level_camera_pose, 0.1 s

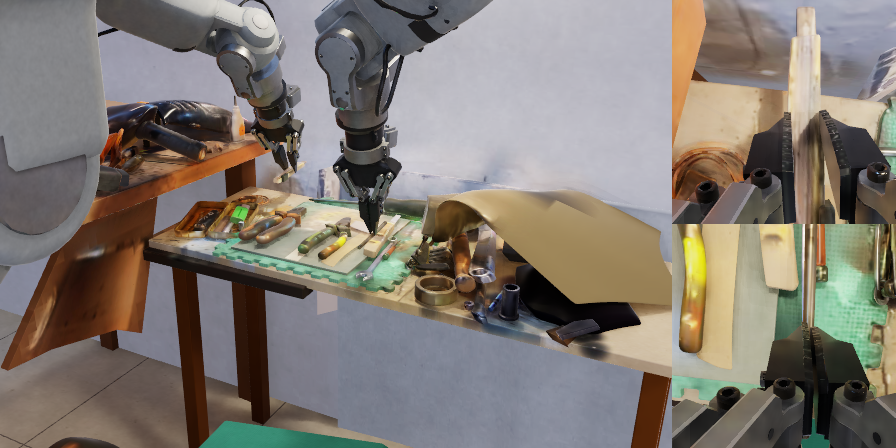R 52 406 1003, 10 97 24, 91 0 -41, 5. L -86 411 1312, 16 86 48, 95 0 -32, 13. Camera 474, 0 37 93, 100 0 0
R513601501510597524591500459005 L479603578516586548595500468013

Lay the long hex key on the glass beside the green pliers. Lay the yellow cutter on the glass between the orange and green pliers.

R509603508512597523589500455000 L479603578516586548595500468000
